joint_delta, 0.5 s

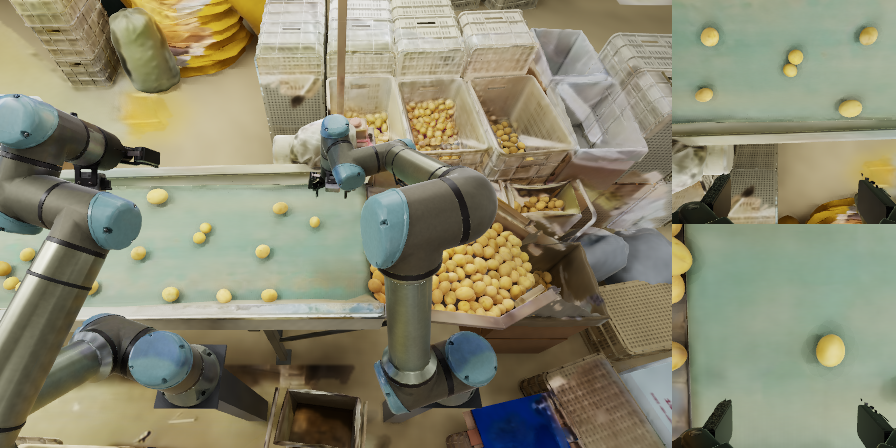R joints 107 -64 99 -127 -89 18, 550 -31 145, 2 5 -100, 1 100 5, 88. L joints 72 -127 112 -105 -81 -14, 374 399 509, 51 0 -86, 2 100 1, 88. Camera -177 -37 1145, 52 -1 -85, 0 -100 1

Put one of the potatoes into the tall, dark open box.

R569571486464479563500
